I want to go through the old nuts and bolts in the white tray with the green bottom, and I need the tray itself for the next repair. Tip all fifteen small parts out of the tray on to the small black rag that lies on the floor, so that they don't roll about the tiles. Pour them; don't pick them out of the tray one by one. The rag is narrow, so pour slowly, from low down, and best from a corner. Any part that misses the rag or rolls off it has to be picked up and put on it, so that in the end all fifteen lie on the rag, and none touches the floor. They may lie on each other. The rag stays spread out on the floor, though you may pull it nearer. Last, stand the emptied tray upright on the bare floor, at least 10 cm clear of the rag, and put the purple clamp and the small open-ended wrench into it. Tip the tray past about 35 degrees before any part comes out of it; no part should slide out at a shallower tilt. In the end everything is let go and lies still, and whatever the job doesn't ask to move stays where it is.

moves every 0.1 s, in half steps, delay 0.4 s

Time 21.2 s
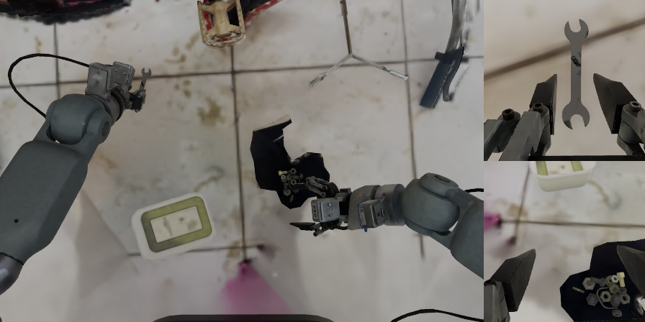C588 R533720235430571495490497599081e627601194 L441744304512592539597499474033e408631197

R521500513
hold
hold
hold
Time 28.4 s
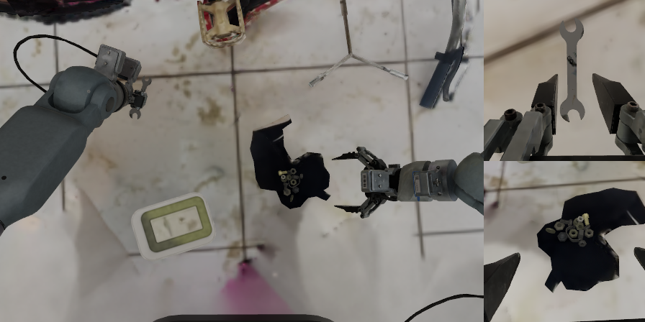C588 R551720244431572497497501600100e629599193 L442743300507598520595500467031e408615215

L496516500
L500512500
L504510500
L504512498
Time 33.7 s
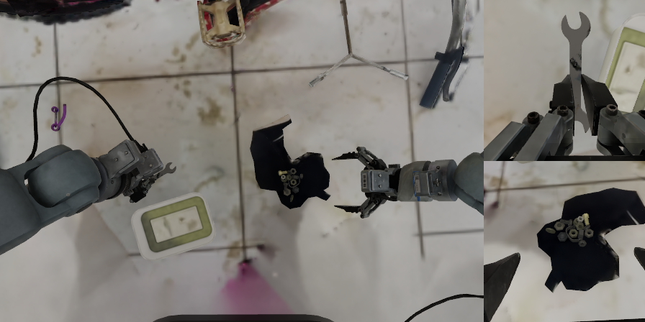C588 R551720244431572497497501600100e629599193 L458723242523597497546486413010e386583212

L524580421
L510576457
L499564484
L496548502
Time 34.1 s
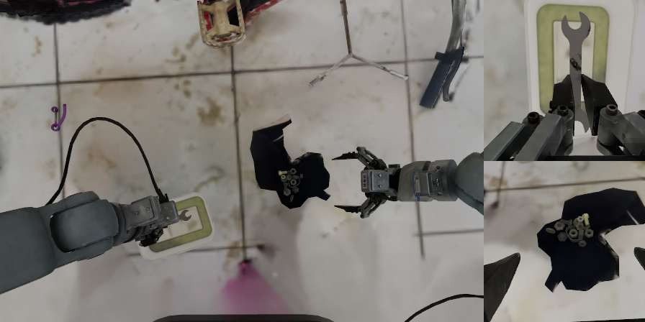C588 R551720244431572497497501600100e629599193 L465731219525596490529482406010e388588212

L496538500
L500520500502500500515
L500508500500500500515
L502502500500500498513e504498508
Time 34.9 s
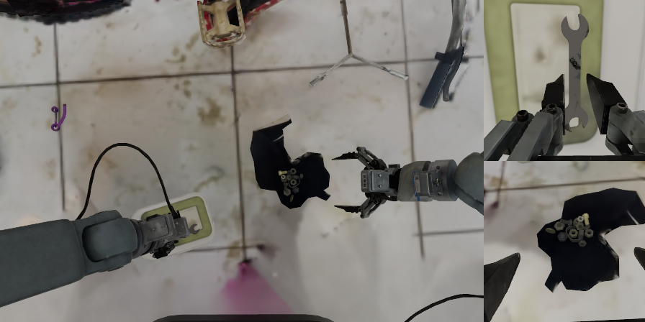C588 R551720244431572497497501600100e629599193 L467746214525596489529481406024e394598214

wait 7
L500466500
L500434500
L479420527
L456420548
L426442576502494502500
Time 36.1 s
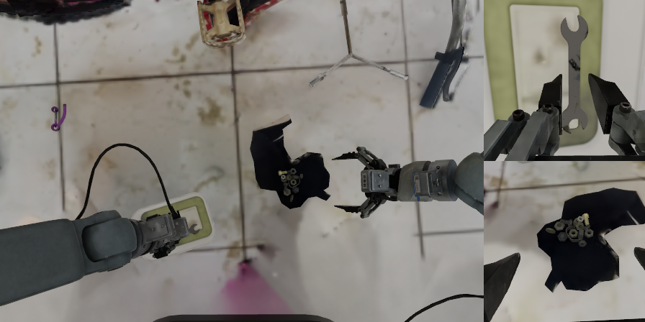C588 R551720244431572497497501600100e629599193 L466745214525596489529482406024e392595214

L418460584502488502500
L408476591504472504500
L403482595508460506500
L404490593508450506510
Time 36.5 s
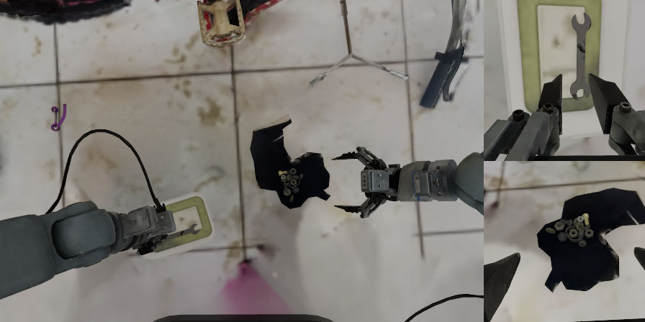C588 R551720244431572497497501600100e629599193 L458730222526596489531481407024e385585211

L404494595508444506510
L404498593508442508513
L404502589508440508508
L406508589508440506512
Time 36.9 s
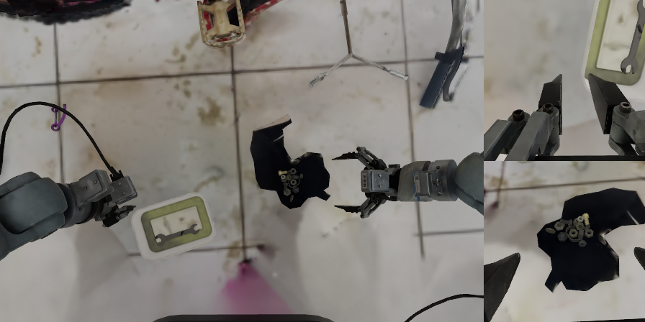C588 R551720244431572497497501600100e629599193 L439727240524597499555485418027e379579204

L402512589508440508509
L402518589506442508512
L408522589506446506508
L406534587508450506505
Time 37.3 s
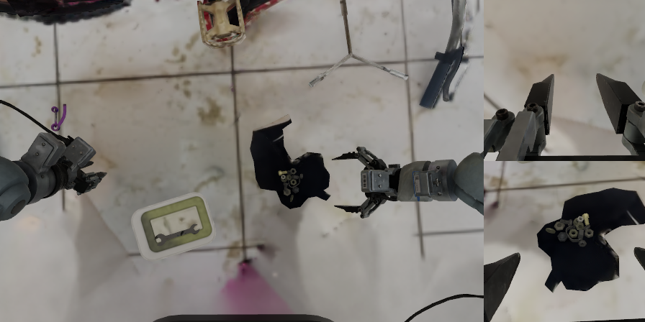C588 R551720244431572497497501600100e629599193 L420727259518597514585492448041e377581200

L406544585506454506500
L427560562504470506500
L442566547502484504500
L469544516500494502500
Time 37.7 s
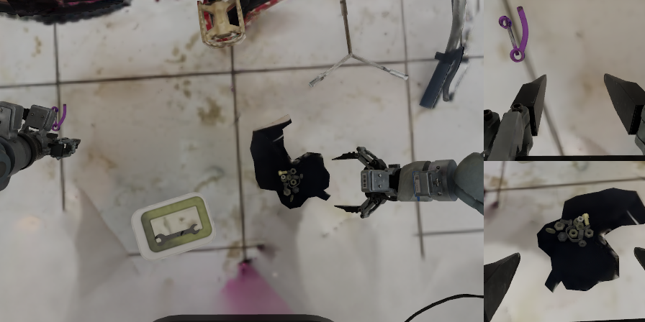C588 R551720244431572497497501600100e629599193 L401731277506597523599497485053e380587203

L480514507
L494500502
hold
hold
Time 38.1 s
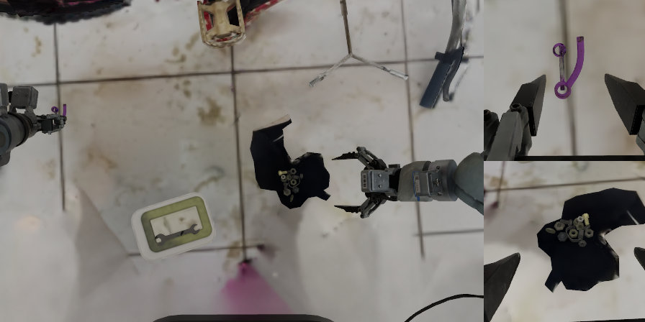C588 R551720244431572497497501600100e629599193 L390743286501597525600499499053e387596208

hold
L506512502
L510524502500498498500
L510528502
L504524502
L500516502
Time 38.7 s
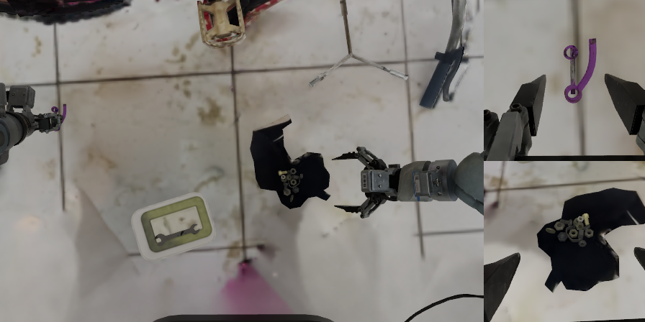C588 R551720244431572497497501600100e629599193 L389743287500597526600500500053e389598209

L502514500
L500508500
L502506500
L500502502500500498460
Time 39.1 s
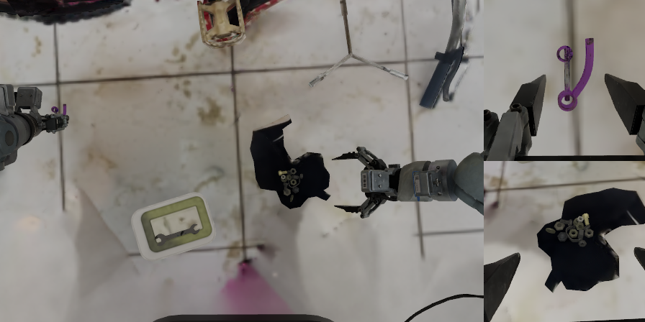C588 R551720244431572497497501600100e629599193 L391748287501597526600499500053e391601210

L502500502500500498460
L500500500500500500460
L500500500500500500476
L502500500500500500476
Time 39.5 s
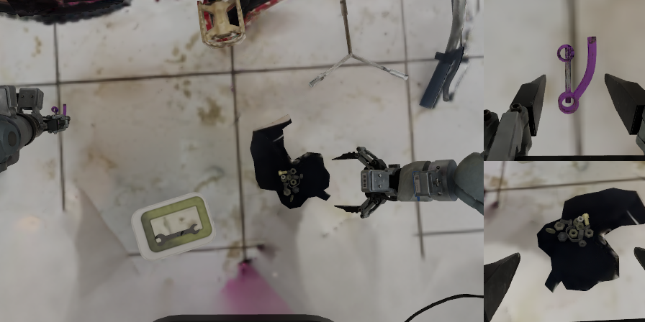C588 R551720244431572497497501600100e629599193 L391749287501597526600499500043e392603210

L502500500500500500476
L500484500
L500468500
L498434504
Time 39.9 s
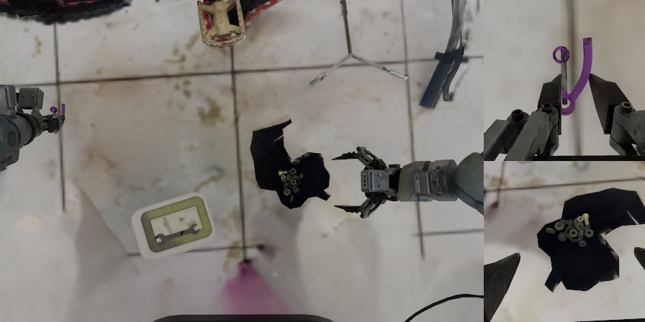C588 R551720244431572497497501600100e629599193 L391749287501597526600499501025e391601210

L502412504
L508438506
L514480505
L508500500
hold
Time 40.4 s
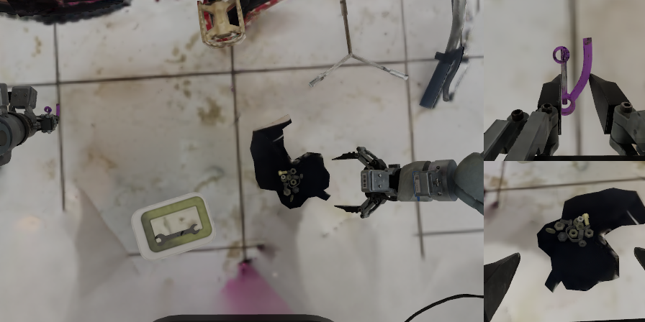C588 R551720244431572497497501600100e629599193 L390738286500597525600500501025e387596208

hold
hold
L519478483500510502490
L540456466502520504490
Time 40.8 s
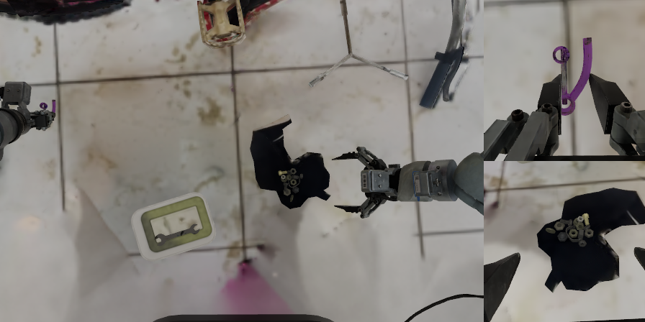C588 R551720244431572497497501600100e629599193 L391735287501597526600499501025e383591205

L577448442504536504490
L604452425506548506490
L620464410506556506490
L624472408506560506490
L620482408506562508490
L618486408506564508490
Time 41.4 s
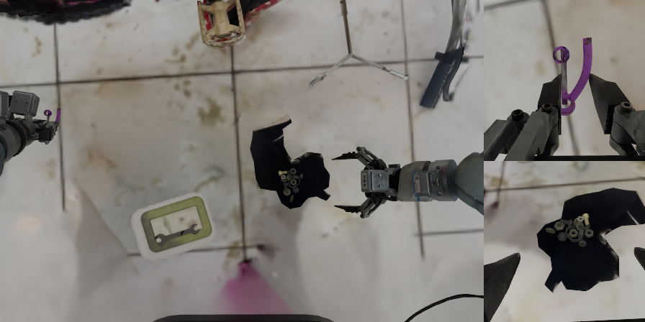C588 R551720244431572497497501600100e629599193 L402726277501596529597505478025e378585200

L615494404504562508490e498504494
L611498404504560510490e504512502
L613506404504556508490
L615512402504554506490
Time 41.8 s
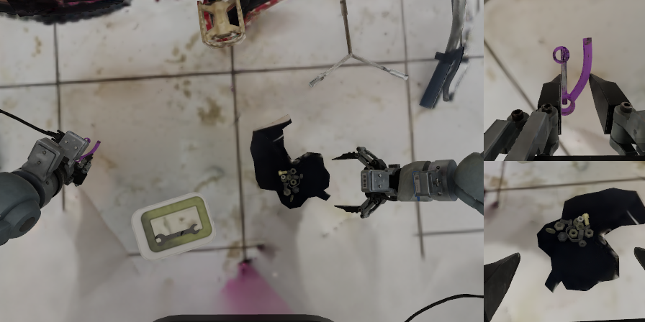C588 R551720244431572497497501600100e629599193 L425722260508594532577514438025e375581196

L607526403504546506490
L603536403502536506490
L588560416500520502490
L575578430498506500490
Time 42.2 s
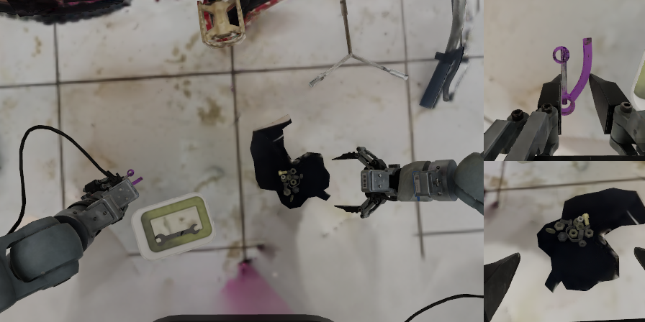C588 R551720244431572497497501600100e629599193 L447723243514594532544523413025e378585199

L534580460
L511570487
L492554504
L496540504
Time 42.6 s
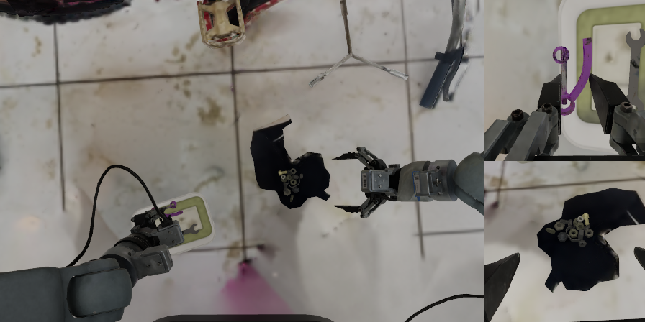C588 R551720244431572497497501600100e629599193 L465734226517594531529525408025e386596207

L498520502500500500516
L500508502500500500516
L502500500500500498514
L502500500500500498505
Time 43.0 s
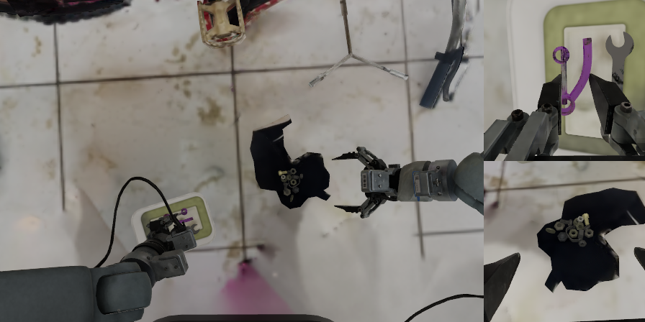C588 R551720244431572497497501600100e629599193 L467745225517594531529525407025e392605208

hold
hold
hold
hold
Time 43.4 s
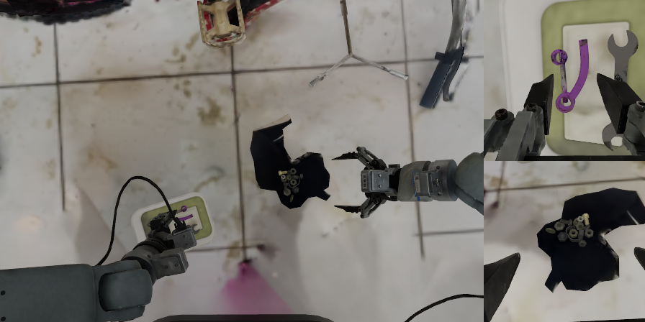C588 R551720244431572497497501600100e629599193 L467746225517594531529525407040e392605208

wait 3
L500466500
L500432500
L494398502500500500510
L484382499500500498510
L456382498500500498537
L436390497500502498532
L426412500500500500540
